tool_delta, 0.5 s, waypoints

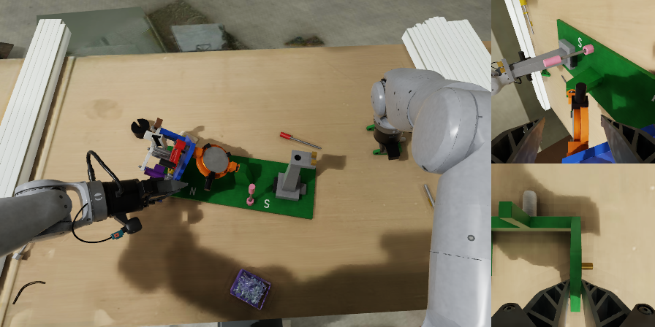R 390 733 420, 26 97 0, 2 -1 -100, 8. L -148 607 258, 82 43 37, -49 86 9, 49. Camera 757, 0 89 46, 100 0 0

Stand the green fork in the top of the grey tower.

R511497459501500500492 L500500500500500500501
